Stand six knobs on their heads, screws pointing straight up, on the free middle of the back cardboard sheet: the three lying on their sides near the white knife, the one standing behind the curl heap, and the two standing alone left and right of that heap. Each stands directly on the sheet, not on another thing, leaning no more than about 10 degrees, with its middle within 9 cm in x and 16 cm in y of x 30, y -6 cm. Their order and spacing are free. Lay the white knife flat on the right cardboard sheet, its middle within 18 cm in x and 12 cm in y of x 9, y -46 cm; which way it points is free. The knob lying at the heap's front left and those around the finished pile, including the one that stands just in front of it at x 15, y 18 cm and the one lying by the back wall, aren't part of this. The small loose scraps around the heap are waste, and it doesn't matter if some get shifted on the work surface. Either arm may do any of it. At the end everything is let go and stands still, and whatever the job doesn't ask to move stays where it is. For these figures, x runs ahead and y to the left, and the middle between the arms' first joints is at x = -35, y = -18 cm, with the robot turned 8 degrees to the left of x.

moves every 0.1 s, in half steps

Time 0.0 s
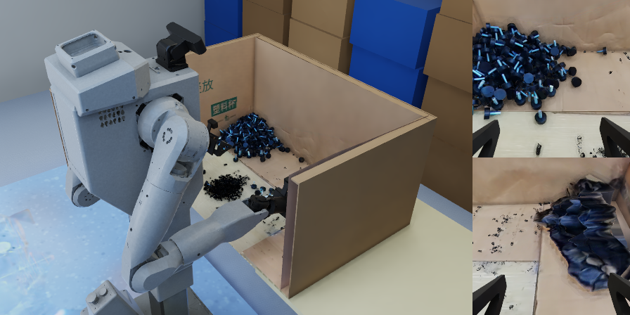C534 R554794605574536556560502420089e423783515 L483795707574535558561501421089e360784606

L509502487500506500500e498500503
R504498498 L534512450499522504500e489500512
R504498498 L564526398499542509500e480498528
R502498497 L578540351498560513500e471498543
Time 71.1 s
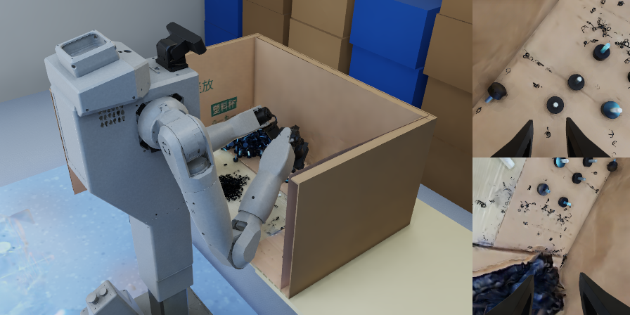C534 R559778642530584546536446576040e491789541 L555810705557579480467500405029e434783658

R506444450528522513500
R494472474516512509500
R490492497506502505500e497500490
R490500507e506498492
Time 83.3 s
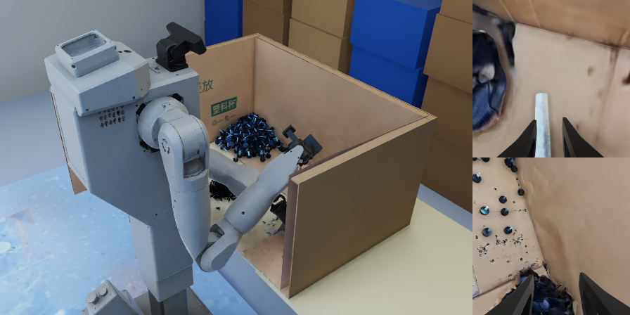C534 R564755633531550581571431515040e472793544 L561821587566570474447519418023e438778667

L496438512e507482532
L492432511e510478537
L505446511
L505458511
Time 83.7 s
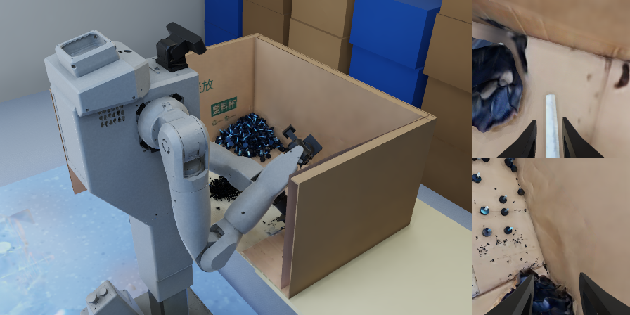C534 R564755633531550581571431515040e472793544 L560811589567570474447520417023e440775672

L498464506
L494466505e513480527
L498468503e518476530
L506468509
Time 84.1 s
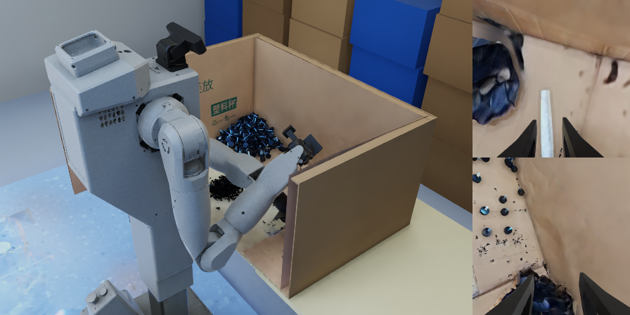C534 R564755633531550581571431515040e472793544 L557808588565571474446518418023e441773675

L511468515501496496500
L503474507
L499478502e517474527
L500478503e524468535
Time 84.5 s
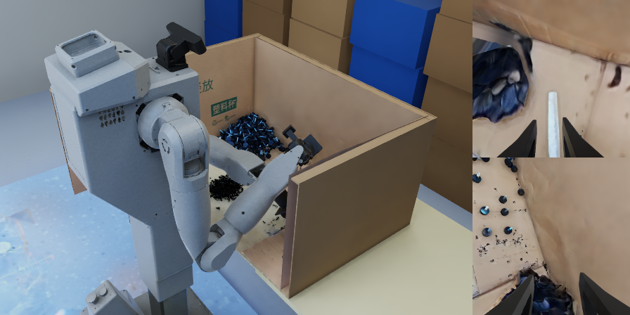C534 R564755633531550581571431515040e472793544 L556805588565571474447518417023e442771677

L507476507
L518472516501498491500
L508486506
L500494503
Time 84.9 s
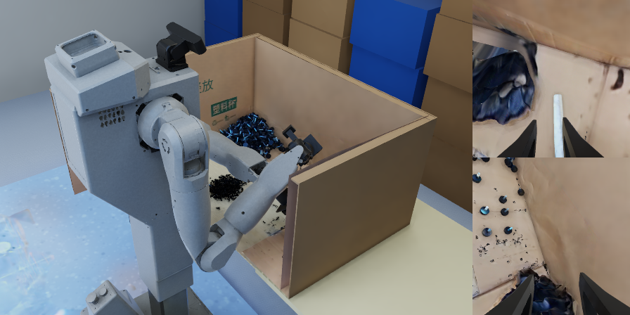C534 R564755633531550581571431515040e472793544 L558802590567570475448520417023e445768680

L502496501
L502494501
L503494500
L502496501
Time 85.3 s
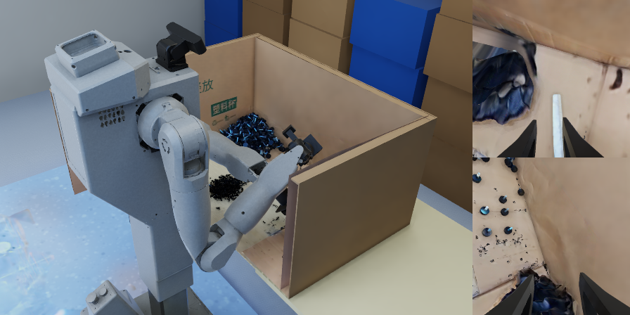C534 R564755633531550581571431515040e472793544 L558802590567570474448520417023e445768680

hold
hold
hold
hold
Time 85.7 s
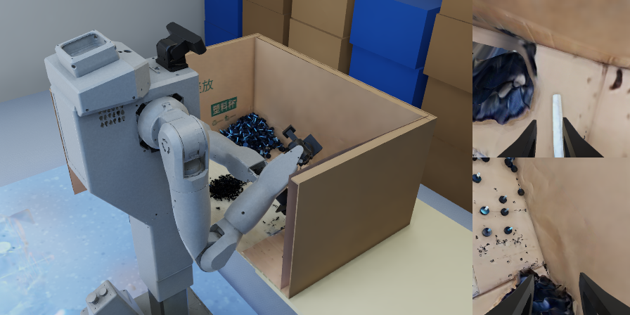C534 R564755633531550581571431515040e472793544 L558801590567570474448520417023e444768680

hold
hold
hold
hold
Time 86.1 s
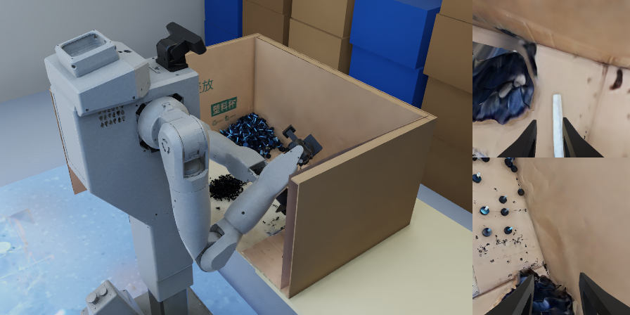C534 R564755633531550581571431515040e472793544 L558801590567570474448520417023e444768680

hold
hold
hold
hold
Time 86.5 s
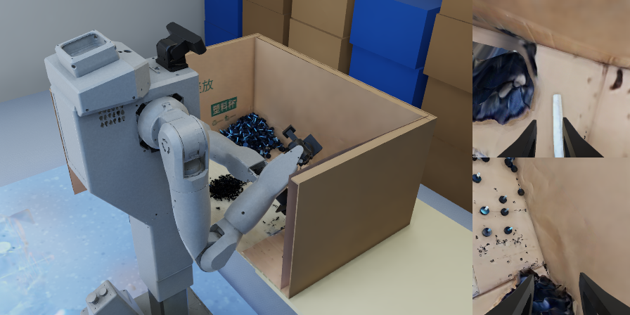C534 R564755633531550581571431515040e472793544 L558801590567570474448520417023e444768680

done
